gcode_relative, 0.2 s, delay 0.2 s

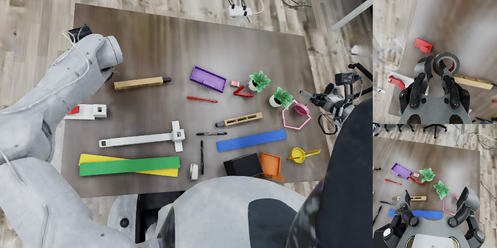R 434 -469 267, 82 16 -56, 19 -98 0, 121. L 567 319 77, 34 17 -92, 43 -90 0, 14. Camera 141 208 875, 24 -26 -94, -6 -96 26

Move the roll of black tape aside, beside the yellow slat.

T2 G91 G1 X-20.2 Y8.1 Z3.8 A0.4 B-0.1 C-2.6 S0.0
